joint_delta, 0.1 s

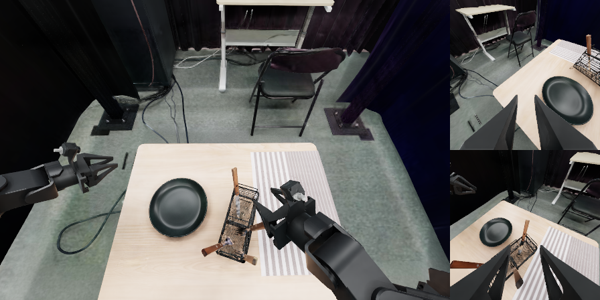R joints 1 40 73 -134 -6 -44 38, 329 -69 288, 70 47 -53, 55 -84 -2, 49. L joints -6 -56 -13 77 31 -46 8, 459 370 203, 59 -66 -47, -74 -67 0, 28. Torso joints 57. Base. Camera 217 25 701, 50 0 -87, 0 -100 0

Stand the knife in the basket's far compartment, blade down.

R501500499498501500500501 L500500500500500500500501 B500500500
